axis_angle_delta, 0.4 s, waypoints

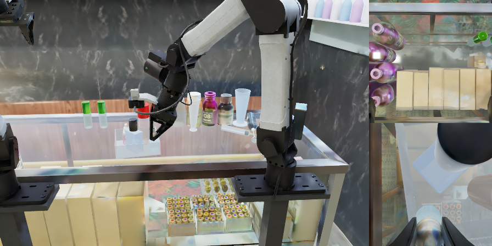R 195 -15 59, -4 41 -91, 100 1 -4, 20. L 273 356 309, 46 0 -89, 2 -100 1, 98. Camera -561 -50 409, 92 -6 -39, -7 -100 0

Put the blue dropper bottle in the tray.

right position: 0.8 0.2 -0.3; rotation: 0.36 -0.62 -0.69 2.2; gripper: 1.5
left position: 0.0 0.0 0.0
